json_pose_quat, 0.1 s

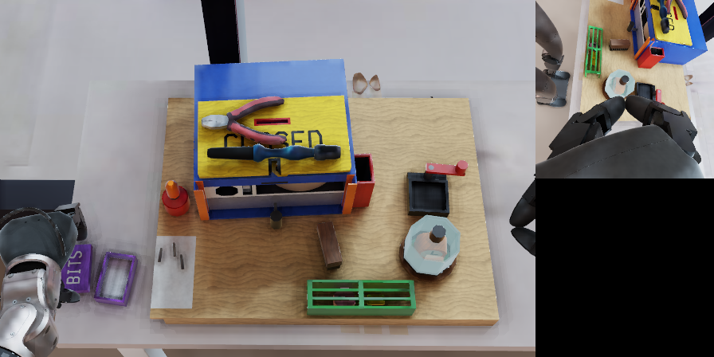R 304 -245 189, 23 63 -74, 95 2 31, 0, tips -10 74 122, -9 82 120, -47 34 57. L 301 270 31, 3 -33 -94, 100 5 1, 68, tips 32 38 121, 33 116 127, 51 33 44. Camera 3 2 892, 45 3 -89, 4 -100 -1
{"right": {"position": [0.304, -0.245, 0.189], "rotation": [0.131, -0.615, -0.702, -0.336], "gripper": 0.000, "thumb": [-0.010, 0.074, 0.122], "index": [-0.009, 0.082, 0.120], "middle": [-0.047, 0.034, 0.057]}, "left": {"position": [0.301, 0.270, 0.031], "rotation": [0.125, 0.682, 0.712, -0.112], "gripper": 0.068, "thumb": [0.032, 0.038, 0.121], "index": [0.033, 0.116, 0.127], "middle": [0.051, 0.033, 0.044]}}

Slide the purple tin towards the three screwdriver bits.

{"right": {"position": [0.304, -0.245, 0.188], "rotation": [0.131, -0.614, -0.702, -0.336], "thumb": [-0.009, 0.075, 0.122]}, "left": {"position": [0.292, 0.229, 0.039], "rotation": [0.125, 0.738, 0.649, -0.132], "gripper": 0.079, "thumb": [0.032, 0.037, 0.121], "index": [0.034, 0.117, 0.127]}}
